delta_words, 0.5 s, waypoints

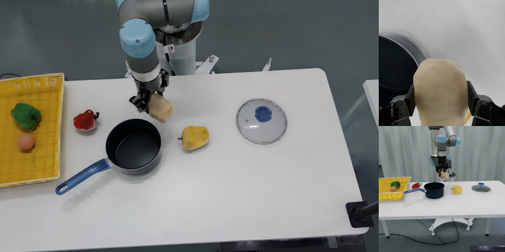R -126 847 498, 0 100 0, 64 0 77, 63. Camera 992, -2 90 44, 100 2 0

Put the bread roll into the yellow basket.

R left 42 up 9 near 44 cw 8 close 41
